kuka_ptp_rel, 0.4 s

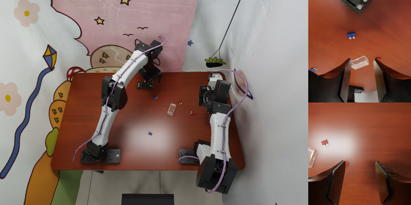R joints -14 53 39 -29 -10 -9, 266 -292 144, 74 0 -67, 0 -100 0, 54. L joints -32 138 136 -83 1 -70, 384 -27 110, 7 -7 -100, 62 -78 10, 39. Camera -179 -43 970, 46 2 -89, 1 -100 -2

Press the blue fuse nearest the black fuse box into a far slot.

R: PTP_REL {A1 -0.15, A2 0.15, A3 0.05, A4 0.05, A5 -0.13, A6 -0.10}
R: GRIP(53.7)
L: PTP_REL {A1 1.03, A2 -0.42, A3 -6.43, A4 7.57, A5 3.00, A6 -1.16}
L: GRIP(39.6)
